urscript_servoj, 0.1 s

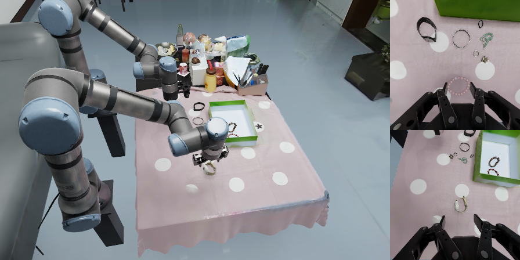R joints -80 -99 -116 -52 106 -87, 502 -276 118, 1 28 -96, 99 11 4, 76. L joints -99 -93 -129 -48 90 -10, 386 101 68, 0 0 -100, 1 -100 0, 62. Camera 337 -904 996, 12 68 -72, 99 -17 0
servoj([-1.4044, -1.7197, -2.0274, -0.9136, 1.8448, -1.5144]) # right
rq_move(34) # right
servoj([-1.7343, -1.6191, -2.2508, -0.8433, 1.5687, -0.1766]) # left
rq_move(75) # left

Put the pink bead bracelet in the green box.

servoj([-1.7307, -1.6784, -2.0058, -1.0316, 1.5688, -0.1737]) # left
rq_move(115) # left
